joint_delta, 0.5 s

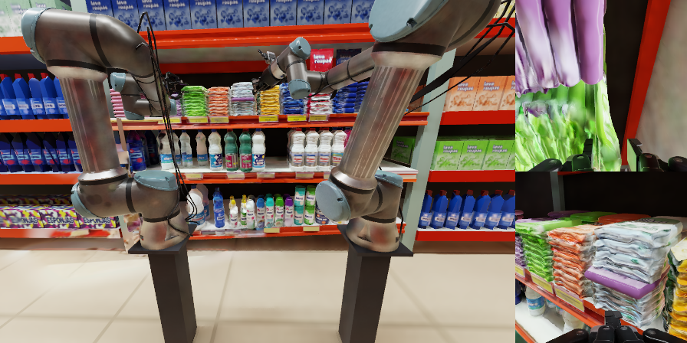R joints 114 -107 114 -166 -76 -185, 416 49 105, 74 59 -34, 62 -78 0, 0. L joints 109 -90 110 -204 -148 88, 504 426 146, 78 -63 5, -6 0 100, 36. Camera -564 2 -49, 97 4 -25, 4 -100 -2

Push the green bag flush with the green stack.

R500500500500500500501 L509443535569490518499
